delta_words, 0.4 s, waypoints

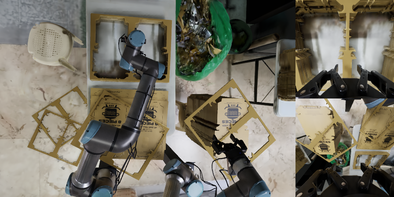R 514 908 -232, -1 87 50, -100 -1 -1, 88. L 104 1249 285, 0 98 18, -100 -1 4, 70. Camera 2089, 16 99 -5, 99 -16 0

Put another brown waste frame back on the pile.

L right 11 up 23 near 69 tipnear 3 ccw 25 tipright 3 open 1
